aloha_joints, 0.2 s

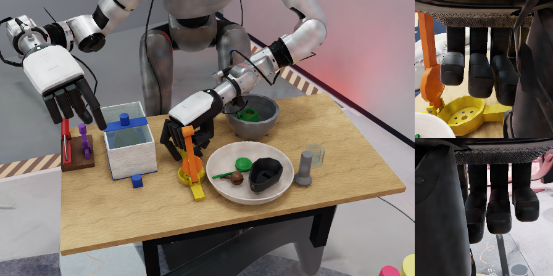R joints -25 -49 -75 18 3 -67 69, 209 -294 360, 15 39 -91, 91 31 29, 45, tips 6 84 207, -10 179 199, -14 78 131, -32 79 122, -51 87 115. L joints -76 37 -85 -5 71 20 3, 165 -106 188, -10 -13 -99, -6 99 -12, 15, tips -57 -101 196, -69 -160 185, -50 -79 119, -66 -78 108, -83 -83 96. Camera 949 -281 874, -76 22 -62, 28 96 0
[-1.322, 0.638, -1.491, -0.088, 1.246, 0.341, 0.054, 0.14, -0.057, -0.101, 0.196, -0.069, -0.160, 0.185, -0.050, -0.079, 0.119, -0.066, -0.078, 0.108, -0.083, -0.083, 0.096, -0.441, -0.851, -1.317, 0.310, 0.044, -1.166, 1.204, 0.42, 0.006, 0.084, 0.207, -0.010, 0.179, 0.199, -0.014, 0.078, 0.131, -0.032, 0.079, 0.122, -0.051, 0.087, 0.115]

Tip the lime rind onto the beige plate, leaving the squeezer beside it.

[-1.307, 0.619, -1.503, -0.054, 1.256, 0.346, 0.099, 0.00, -0.057, -0.100, 0.196, -0.069, -0.159, 0.185, -0.050, -0.079, 0.119, -0.066, -0.078, 0.108, -0.083, -0.083, 0.096, -0.441, -0.851, -1.317, 0.310, 0.044, -1.166, 1.204, 0.51, 0.006, 0.084, 0.207, -0.010, 0.178, 0.199, -0.014, 0.078, 0.131, -0.032, 0.079, 0.122, -0.051, 0.087, 0.115]
